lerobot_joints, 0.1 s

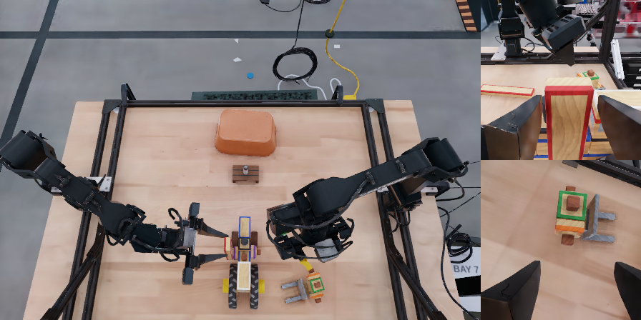R joints 18 99 81 -67 -27 -91, -175 -170 156, -44 -8 -89, -32 94 8, 53. L joints -33 87 44 26 -30 -9, -163 48 220, -3 -97 -25, -100 3 0, 40. Camera -298 -4 1021, 41 1 -91, 0 -100 -1
{"right_j1.pos": 17.8, "right_j2.pos": 99.4, "right_j3.pos": 80.7, "right_j4.pos": -67.3, "right_j5.pos": -26.7, "right_j6.pos": -90.8, "right_grip.pos": 67, "left_j1.pos": -32.7, "left_j2.pos": 87.0, "left_j3.pos": 44.2, "left_j4.pos": 26.1, "left_j5.pos": -29.9, "left_j6.pos": -8.6, "left_grip.pos": 50}

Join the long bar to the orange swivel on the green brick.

{"right_j1.pos": 18.1, "right_j2.pos": 100.6, "right_j3.pos": 76.9, "right_j4.pos": -63.8, "right_j5.pos": -30.4, "right_j6.pos": -84.4, "right_grip.pos": 67, "left_j1.pos": -32.7, "left_j2.pos": 87.0, "left_j3.pos": 44.2, "left_j4.pos": 26.1, "left_j5.pos": -29.9, "left_j6.pos": -8.6, "left_grip.pos": 49}
